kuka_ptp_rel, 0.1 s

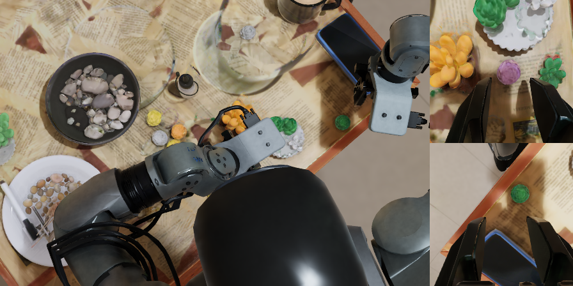R joints -65 -80 71 15 -9 -57 63, 195 -238 85, -22 13 -97, 47 88 1, 34. L joints -63 32 -68 -20 -72 66 20, 181 -39 33, 10 -46 -88, -97 -22 1, 35. Camera 88 49 913, 15 -5 -99, -31 -95 0

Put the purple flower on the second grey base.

R: GRIP(35.2)
L: PTP_REL {A1 0.04, A2 -0.24, A3 -0.43, A4 0.56, A5 0.67, A6 -0.35, A7 -0.39}
